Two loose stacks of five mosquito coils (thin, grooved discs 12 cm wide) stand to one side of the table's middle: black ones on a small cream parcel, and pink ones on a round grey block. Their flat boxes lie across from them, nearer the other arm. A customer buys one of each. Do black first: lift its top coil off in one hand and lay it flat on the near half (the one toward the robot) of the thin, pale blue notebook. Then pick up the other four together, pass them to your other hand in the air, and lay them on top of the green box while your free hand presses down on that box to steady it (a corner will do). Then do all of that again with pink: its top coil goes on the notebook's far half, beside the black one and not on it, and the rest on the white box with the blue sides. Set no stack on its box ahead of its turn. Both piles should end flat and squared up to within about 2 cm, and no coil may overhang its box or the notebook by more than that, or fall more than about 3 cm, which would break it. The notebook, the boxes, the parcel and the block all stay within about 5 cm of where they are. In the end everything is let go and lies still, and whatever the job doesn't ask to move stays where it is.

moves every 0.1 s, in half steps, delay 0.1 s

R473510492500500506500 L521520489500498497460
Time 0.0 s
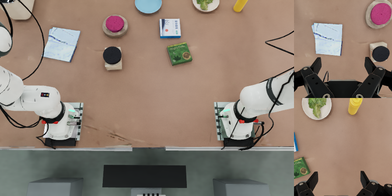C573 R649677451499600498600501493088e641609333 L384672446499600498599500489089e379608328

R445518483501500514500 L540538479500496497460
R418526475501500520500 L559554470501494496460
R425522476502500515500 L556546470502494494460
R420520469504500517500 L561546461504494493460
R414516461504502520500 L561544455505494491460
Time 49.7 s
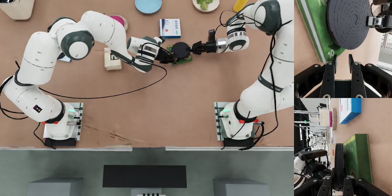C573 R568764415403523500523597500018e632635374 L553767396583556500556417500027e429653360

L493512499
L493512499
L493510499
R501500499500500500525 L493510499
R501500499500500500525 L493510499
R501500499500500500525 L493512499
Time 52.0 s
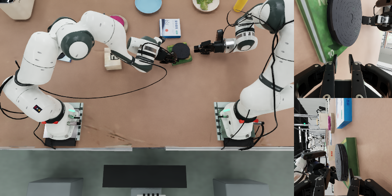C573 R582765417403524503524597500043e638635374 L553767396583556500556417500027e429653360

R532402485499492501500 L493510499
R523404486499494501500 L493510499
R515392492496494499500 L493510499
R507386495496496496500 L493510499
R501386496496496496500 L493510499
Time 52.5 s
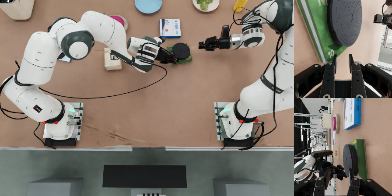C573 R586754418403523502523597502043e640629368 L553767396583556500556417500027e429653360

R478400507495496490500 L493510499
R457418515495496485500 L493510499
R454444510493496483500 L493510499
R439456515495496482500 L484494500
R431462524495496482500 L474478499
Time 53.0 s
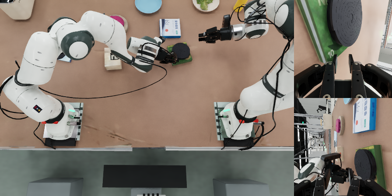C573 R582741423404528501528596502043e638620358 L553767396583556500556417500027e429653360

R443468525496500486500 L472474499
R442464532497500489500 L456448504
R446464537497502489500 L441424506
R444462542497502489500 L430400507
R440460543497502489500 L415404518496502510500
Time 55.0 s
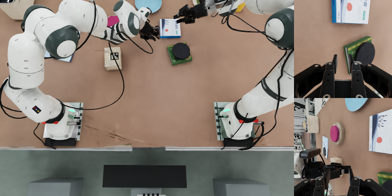C573 R544726443415553502553585501043e625618352 L518752429556583505583444503027e420635353

R448490537495496488500 L422480524490496526500
R449492540496498486500 L421482529490496526500
R443490546496498483500 L414484536489496530500
R453490538498498487500 L426486526489496525500
R449490540498498487500 L423486533490494526500
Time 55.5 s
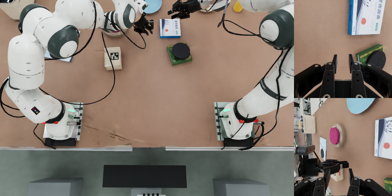C573 R536723448418558501558582501043e622620354 L507750438545589504589455504027e419634352

R447490541498500487500 L420492539490494529500
R443488546496500486500 L412494548491492532500
R451490540498500487500 L427498537492492527500
R465496530498498490500 L423500541490492529500
R481502521498500493500 L418502545491492532500
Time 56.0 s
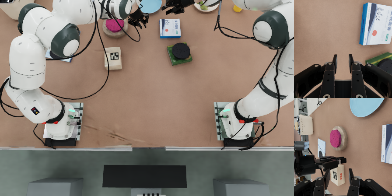C573 R527720453421562501562578501043e618622356 L497748448533594503594466506027e419635354

R492504515497500495500 L410500553491490535500
R497504513497500495500 L422500546492490530500
R497500513497500495500 L419498549492490530500
R496498510 L412500551492490533500
R496500507 L402498560492488536500
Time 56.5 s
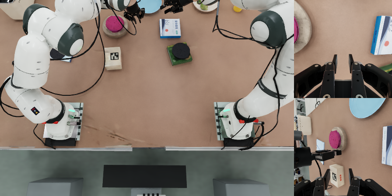C573 R526720455423564501564577501043e617624357 L487747458519598502598481507027e421641358

L412498551493488532500
L408506555493488532500
L404516557494488534500
R501498496 L397520561495486536500
R501496496 L414516549495486530500
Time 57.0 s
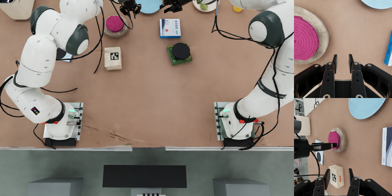C573 R525721456423564500564577500043e616624358 L478748466506600501600494508027e422647362

R503496497 L430526534496486523500
R503496497 L442534520497488516500
R501498499 L444536512497488513500
L444532509497488513500
L447524512498488511500
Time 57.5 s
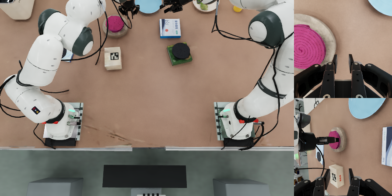C573 R526721456423564500564577500043e616624358 L474756470499600500600501508027e423656367

L448518513499488510500
L450514514499488510500
L451512513498488509500
L451512513498488509500
L451514513499488507500
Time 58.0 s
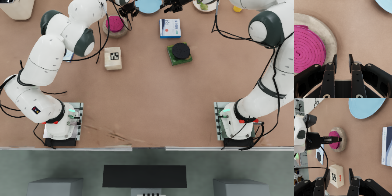C573 R526721456423564500564577500043e616624358 L473760471499600500600501508027e424658368

L454508510499488507500
L455502508499488507500
L456498507499488507500
L458494505499488507500
L458494505499488507500
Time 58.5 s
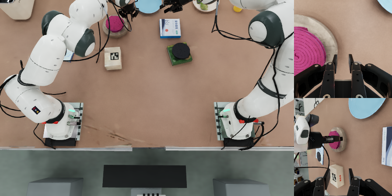C573 R526721456423564500564577500043e616624358 L473762472498600500600502508027e424660368

L456494504496488507500
L460494502498490506500
L470494498496492504500
L484492491496496502500
L495492488
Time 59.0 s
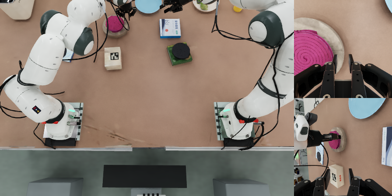C573 R526721456423564500564577500043e616624358 L468762474496600501599504513027e422660369

L502492489
L502494491
L500498494
L497502495
L496504496
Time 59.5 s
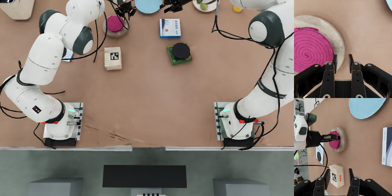C573 R525721456423564500564577501043e616624358 L468761473496600499599504514027e422659369

L497504497
hold
hold
hold
hold
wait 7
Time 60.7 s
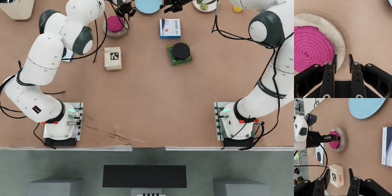C573 R526721456423564500564577500043e616624358 L468761472496600499599504514027e422658369

hold
hold
L499502501501500501473
L497504500500500503473
L499512499499500501475
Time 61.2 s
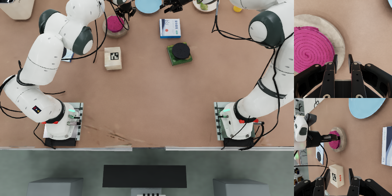C573 R526721456423564500564577500043e616624358 L468761472496600499599504514018e422658369

L499518499500500500491
L500530500
L501542501
L501544501
L503544503
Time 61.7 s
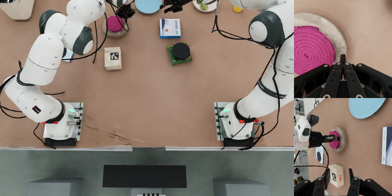C573 R526721456423564500564577500043e616624358 L467764472495600499599505514000e422659369

L504538504
L504532504
L502524504
L499522504
L493518502
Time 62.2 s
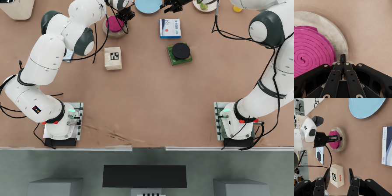C573 R526721456423564500564577500043e616624358 L466769471494600500599506514000e423660370

L489514501
L483512501
L477510499
L470510498
L466510496
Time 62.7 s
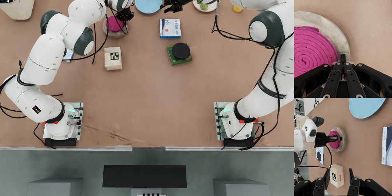C573 R526721456423564500564577500043e616624358 L465770472495600500599505514000e422660369

L464510495
L463510494
L461510492
L463510491
L463510491
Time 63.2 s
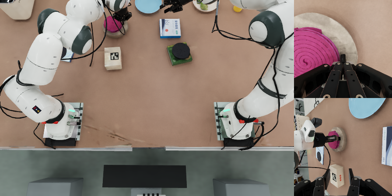C573 R526721456423564500564577500043e616624358 L460770471495600501599505514000e421657369

L463510491
L463510491
L463508491
L464508492
L466508494
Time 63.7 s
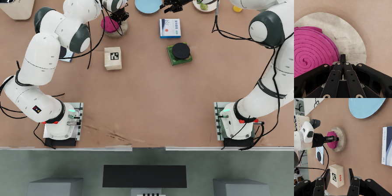C573 R526721456423564500564577500043e616624358 L456770471495600501599505514000e420654368

L471508493
L471508493
L471508493
L473508495
L477508496
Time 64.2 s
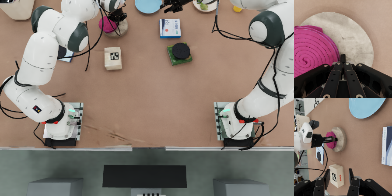C573 R526721456423564500564577500043e616624358 L452770470495600501599505514000e419652368

L483508495
L487508497
L490508499
L490508499
L493506499
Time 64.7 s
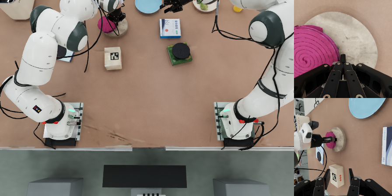C573 R526721456423564500564577500043e616624358 L450770470495600500599505514000e418651368

L497506497
L500506497
L501506496
L501506496
L501506496
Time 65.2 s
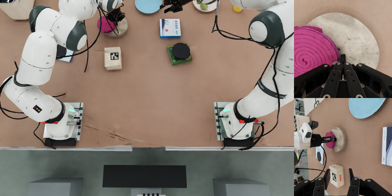C573 R526721456423564500564577500043e616624358 L450770470495600500599504513000e417651368

L501506496
L501506496
L501506496
L501506496
L501506496
L507502498
L513500498
L518496500
L524492500
L528484501
L531476501
L536464502
L537452503
L534452506
L529458507
L525466508
L523474507
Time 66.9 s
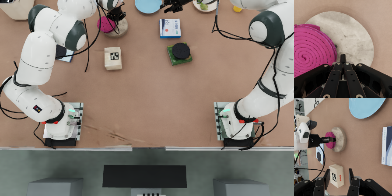C573 R526721456423564500564577500043e616624358 L452767469496600499599504513000e417650368

L522476506
L522476506
L520478507
L514486505
L506494505
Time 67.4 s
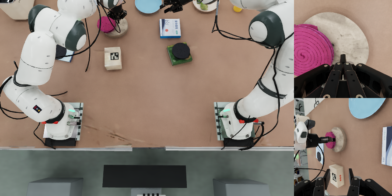C573 R526721456423564500564577500043e616624358 L454764470497600499599503513000e417650368

L497502503
L495504503
L495506503
L495506503
L495506503
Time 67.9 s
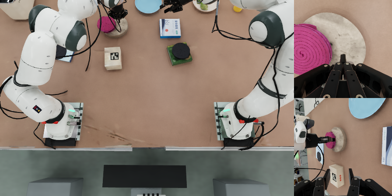C573 R526721456423564500564577500043e616624358 L455763470496600499599504514000e418650367

L496506502
L499504501
hold
hold
hold
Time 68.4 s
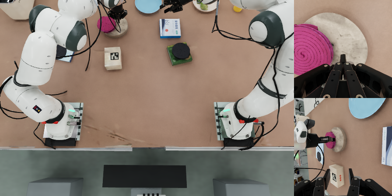C573 R526721456423564500564577500043e616624358 L454764470496600499599505514000e417650368

hold
L503500503502502489500
L503500503503502479500
L501500501505502467500
L501502493503502457500
L496498483502502459500
L492490476501502463500
L491484474500502473500
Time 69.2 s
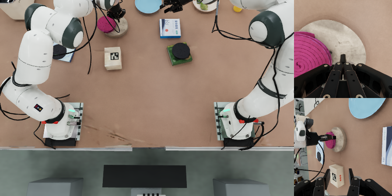C573 R526721456423564500564577500043e616624358 L453766473509600503599490514000e414649369

L494482471499502480500
L498484472499502486500
L500486473499502486500
L497488476501502487500
L496488478501500487500
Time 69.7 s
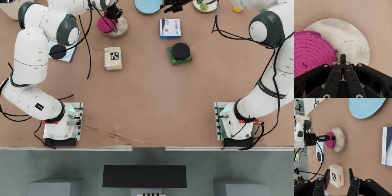C573 R526721456423564500564577500043e616624358 L450766472514599503598486513000e410646369

L497488479499500489500
L503486479499502489500
L506486481499502489500
L507486480499502489500
L507486480499502489500
